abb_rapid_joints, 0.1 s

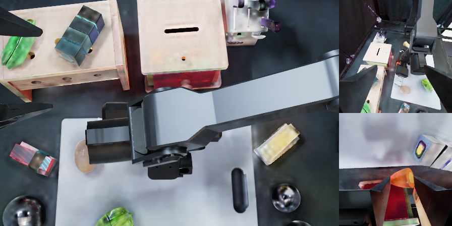R joints 14 111 80 -58 24 -85, 52 -19 58, 40 4 -91, 3 100 6, 37. L joints -1 55 74 -57 0 -1, 41 114 318, 12 -78 -61, -99 -16 1, 86. Camera -119 -21 700, 26 -2 -97, -5 -100 1
T_ROB_R: MoveAbsJ [13.6,110.8,79.8,-57.6,24.0,-84.6], vmax, fine, tool0;
T_ROB_R: g_MoveTo 37.3;
T_ROB_L: MoveAbsJ [-0.5,55.3,74.1,-56.5,-0.3,-0.8], vmax, fine, tool0;
T_ROB_L: g_MoveTo 85.8;

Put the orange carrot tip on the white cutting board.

T_ROB_R: MoveAbsJ [15.3,109.4,78.4,-57.8,24.0,-84.5], vmax, fine, tool0;
T_ROB_R: g_MoveTo 0.0;
